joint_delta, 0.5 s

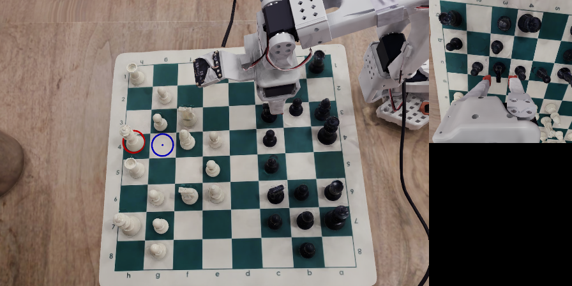R joints -6 -12 27 75 92, 166 19 65, 0 -2 -100, -8 100 -2, 23. Camera 201 262 558, 8 -35 -93, -100 3 -10

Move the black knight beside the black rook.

R501530544436496499
